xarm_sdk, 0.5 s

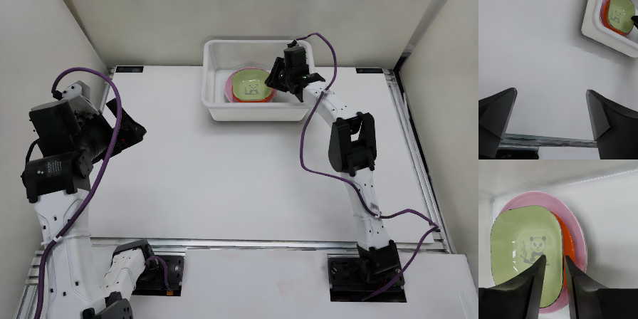R 640 -61 73, 76 29 -58, 2 -90 -43, 24. L 262 320 296, 81 -6 -59, 23 -88 41, 87. Camera -98 45 877, 46 1 -89, 1 -100 0
right.set_servo_cartesian([640.3, -60.9, 73.4, -143.5, -43.8, -25.9])
right.set_gripper_position(231)
left.set_servo_cartesian([262.4, 319.8, 296.2, 145.3, -44.4, 40.4])
left.set_gripper_position(846)

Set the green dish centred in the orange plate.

right.set_servo_cartesian([598.7, -101.1, 135.0, -157.1, -35.5, -22.3])
right.set_gripper_position(628)
left.set_servo_cartesian([262.2, 319.6, 295.9, 145.3, -44.4, 40.3])
